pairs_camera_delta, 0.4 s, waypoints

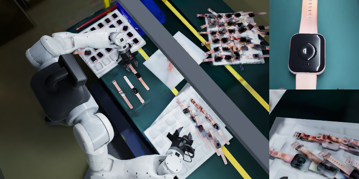R 261 222 1039, 46 -48 75, 83 53 -17, 41. L -13 -140 1347, 33 69 64, -82 55 -17, 41. Camera 1278, -1 -31 -95

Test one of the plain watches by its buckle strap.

R: position x=+0 y=+0 z=+1 rotation rx=-0.1 ry=-0.1 rz=+0.0 grip=-1 | L: position x=+8 y=+1 z=+10 rotation rx=+0.0 ry=+0.2 rz=+0.1 grip=-1
